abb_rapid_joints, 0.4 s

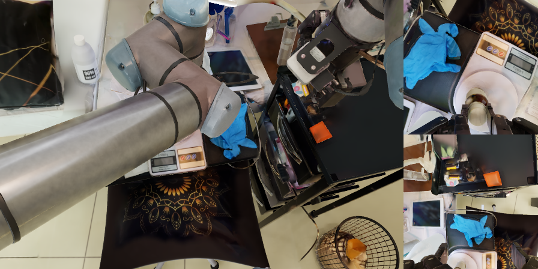R joints 77 -115 108 -97 -84 -106, 401 -237 360, 25 5 -97, -97 -7 -25, 87. L joints 43 -75 99 -116 -85 -77, 509 -17 161, 11 3 -99, -50 87 -3, 28. Camera 73 -1 752, 49 -8 -87, -9 -100 4
T_ROB_R: MoveAbsJ [76.6,-114.5,108.0,-97.1,-84.5,-106.4], vmax, fine, tool0;
T_ROB_R: g_MoveTo 87.2;
T_ROB_L: MoveAbsJ [42.7,-75.3,98.6,-116.0,-85.0,-76.7], vmax, fine, tool0;
T_ROB_L: g_MoveTo 28.1;

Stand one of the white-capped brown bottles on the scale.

T_ROB_R: g_MoveTo 87.6;
T_ROB_L: MoveAbsJ [42.7,-74.2,100.2,-118.5,-85.1,-76.7], vmax, fine, tool0;
T_ROB_L: g_MoveTo 17.8;
